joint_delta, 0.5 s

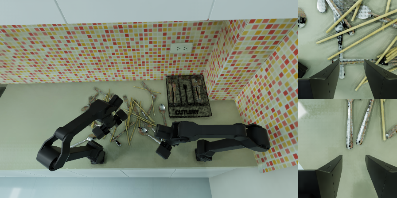R joints 79 60 36 -51 7 22, 60 -90 72, 17 23 -96, 83 -57 1, 34. L joints -31 67 42 -66 -1 -71, 141 200 71, 0 3 -100, 65 -76 -2, 36. Camera -192 -15 896, 54 1 -84, -2 -100 -3

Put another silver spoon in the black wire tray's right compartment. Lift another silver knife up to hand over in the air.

R468609507608494476489 L500500500500500500501
